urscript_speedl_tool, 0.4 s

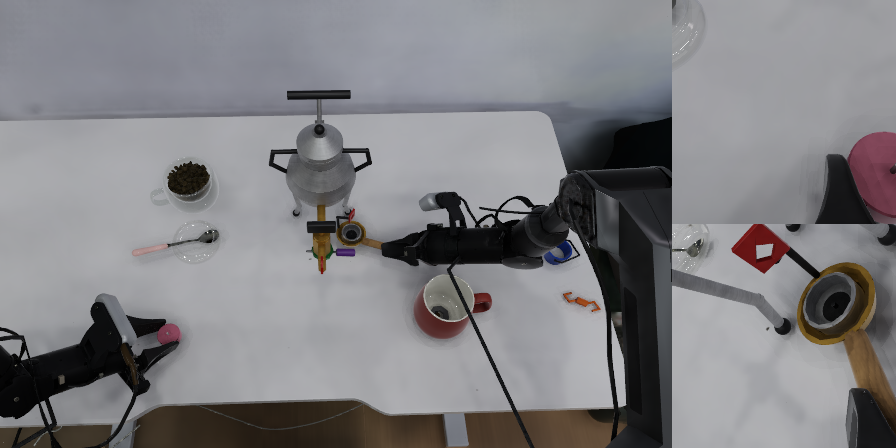R 104 803 404, -81 53 24, 57 67 47, 13. L -267 806 246, 66 58 48, 59 -2 -80, 35. Camera 850, 1 87 49, 100 -1 0

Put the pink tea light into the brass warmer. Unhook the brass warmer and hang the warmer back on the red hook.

speedl(in_tool([-0.016, 0.006, -0.027, 0.00, 0.00, 0.00]), a=5) # right
rq_move(255) # right
speedl(in_tool([0.000, 0.000, 0.000, 0.00, 0.00, 0.00]), a=5) # left
rq_move(254) # left
